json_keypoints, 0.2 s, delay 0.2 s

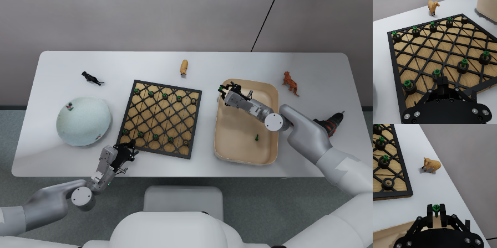R 548 -163 124, 68 62 -38, 70 -41 58, 12. L 341 190 76, 82 -48 -31, -50 -86 0, 0. Camera 138 -9 909, 32 -1 -95, 0 -100 1
{"right": {"points": [465.8, -238.0, 170.2, 536.5, -156.7, 115.2, 558.7, -169.7, 133.5]}, "left": {"points": [242.2, 246.8, 113.3, 335.8, 180.9, 76.0, 345.9, 198.2, 76.1]}}

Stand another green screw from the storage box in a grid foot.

{"right": {"points": [440.4, -140.5, 147.4, 536.6, -79.7, 106.9, 550.0, -102.4, 114.0]}, "left": {"points": [242.4, 247.2, 113.3, 336.0, 181.1, 76.1, 346.1, 198.4, 76.1]}}
